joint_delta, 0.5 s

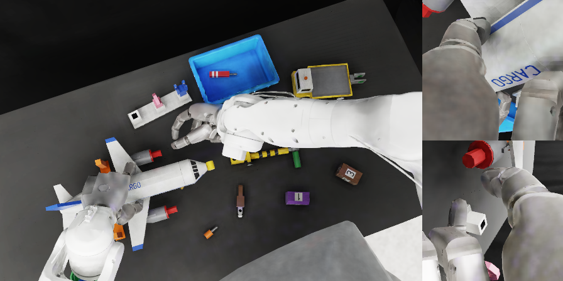R joints 89 -15 -36 69 -7 -10 -12, 465 73 73, -25 82 -52, -67 24 70, 26, tips -41 -82 195, -38 -113 194, -19 -80 96, 0 -82 92, 20 -88 81. L joints 19 -58 53 111 -127 26 -12, 387 198 92, -1 -14 -99, 100 -5 0, 53, tips -48 71 199, -48 136 200, -17 78 100, 1 80 93, 21 83 84. Camera 256 60 998, 19 -7 -98, -35 -94 0

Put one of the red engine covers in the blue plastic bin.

R462559509423388551507502t500499500i500501500 L500500500500500500500457t500500500i500500500
